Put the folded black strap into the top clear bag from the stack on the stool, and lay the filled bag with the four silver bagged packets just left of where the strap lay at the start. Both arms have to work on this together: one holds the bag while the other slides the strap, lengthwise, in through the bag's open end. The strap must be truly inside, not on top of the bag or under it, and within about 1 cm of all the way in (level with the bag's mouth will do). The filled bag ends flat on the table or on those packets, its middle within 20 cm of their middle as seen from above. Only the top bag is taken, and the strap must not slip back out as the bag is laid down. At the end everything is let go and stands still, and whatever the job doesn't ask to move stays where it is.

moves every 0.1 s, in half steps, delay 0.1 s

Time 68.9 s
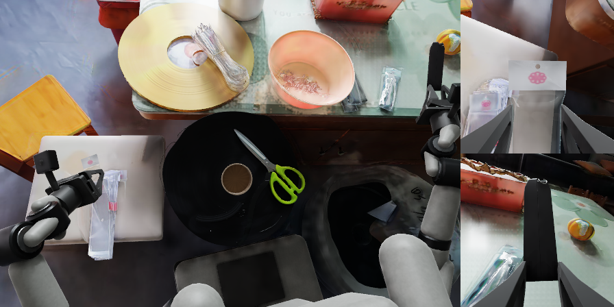C567 R655650363514508599595470489029e633680238 L440685306522564573586451517042e463668203

R473458500527484473490 L508428528528492478490
R471460501525484473490 L509428531528490478490
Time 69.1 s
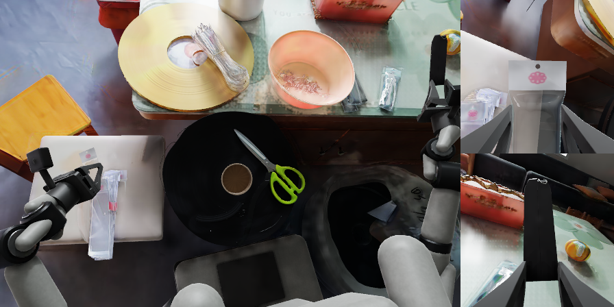C567 R652644363509496600592462491029e634680236 L441680308525556579581443514042e464669204

R467466502524484475490 L509426531530490478490
R463464502524484475490 L509428531530490476490e508510508
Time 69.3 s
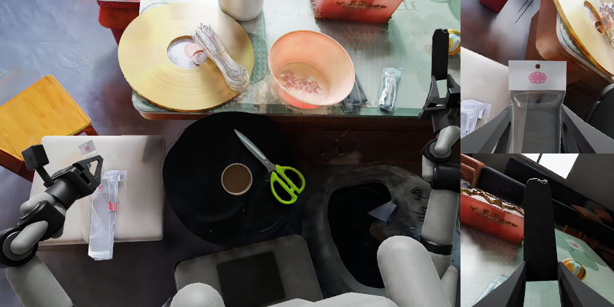C567 R649640363502486599589455491029e635679235 L442673311527547584576436511042e466671207

R463464500525484473490 L511430531528488476490e507508504
R461464499525484473490 L514438530525490479490
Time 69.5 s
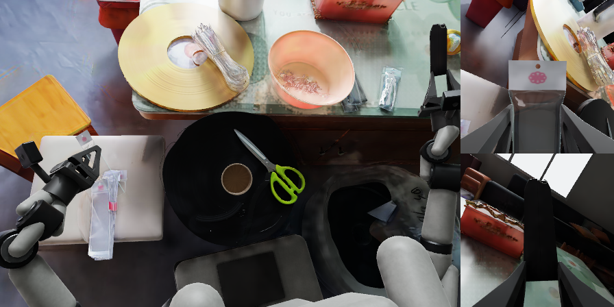C567 R646636363495476597585448491029e636679235 L443666314526535590570429507042e468673208

R457466500524484475490 L521444532526492477490
R455466500524484475490 L523444534526492475490
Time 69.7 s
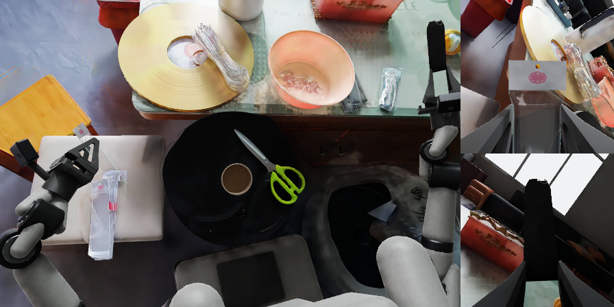C567 R642633362487469594580441491029e637678235 L444661317525526593564423504042e469675209

R451460497525484473490 L523438534528490478490e516516510
R449458496527484473490 L523440534528490478490e515514506
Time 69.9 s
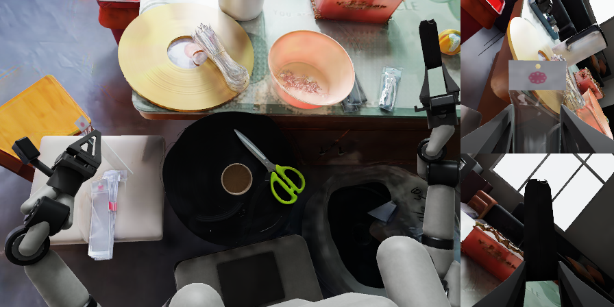C567 R637630362479463590575435491029e638677237 L446656320523515596557418499042e472677211

R445460497527484473490 L524448530526492477490
R445462497527484473490 L524456530524490475490
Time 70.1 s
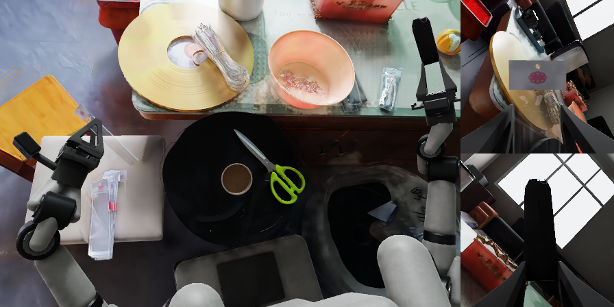C567 R631626362470457585569429489029e640675239 L448650323520504598551414493042e473678211

R440462494529484474490 L526452531526490475490
R435464495529484474490 L526452529526490475490e531520517
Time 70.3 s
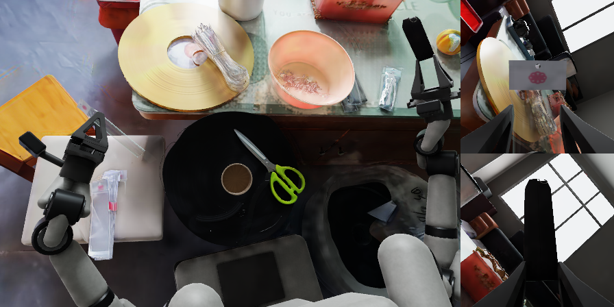C567 R626623361461453579563424486029e641673242 L450647326517495598543411488042e477681213

R432466494526486475490 L522454528526488477490e527516515
R432466494526486475490 L525458526523488479490
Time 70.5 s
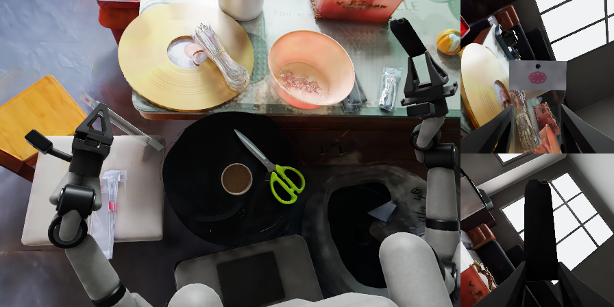C567 R619621361452450572557420482029e642671246 L453642329512485598536409482042e481683215

R454476495518490484490 L516474518515492487490
R455480498518492486490 L515474516515492487490
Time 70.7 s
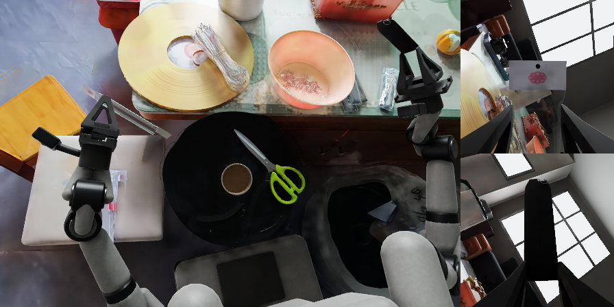C567 R612618360445448565552417479029e642669249 L455640332507478597531408477042e483685217

R440480494523490481490 L516468520519488482490
R444482495518490484490e480502534 L523472518516494483490e516508512
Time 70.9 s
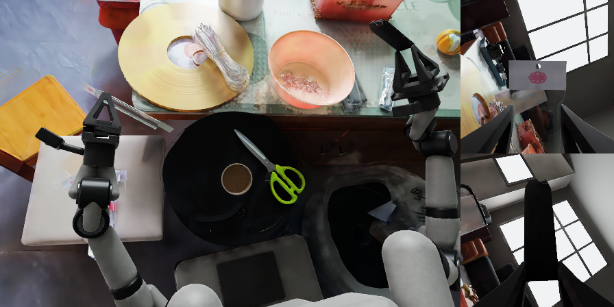C567 R607617360440448561548416475029e642668252 L456638333502473596527407474042e486686218

R450476495518494484490e471508534 L515472514515492487490e511504507
R439484496521494482490 L515472516517488488490
